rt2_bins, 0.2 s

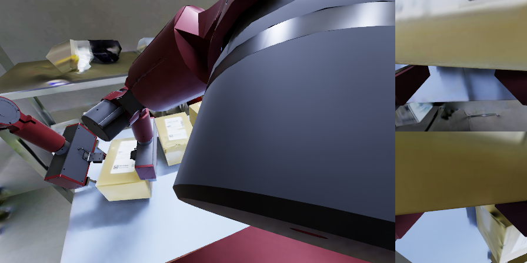R 469 -11 97, 20 0 -98, 95 -23 19, 92. L 507 146 97, 12 -28 -95, -95 23 -19, 91. Base. Head -22 42. Camera 90 -22 556, 70 -27 -67, -36 -93 0

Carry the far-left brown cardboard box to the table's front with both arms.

0 126 125 129 130 134 139 1 120 127 129 130 135 140 1 128 128 128 128 128
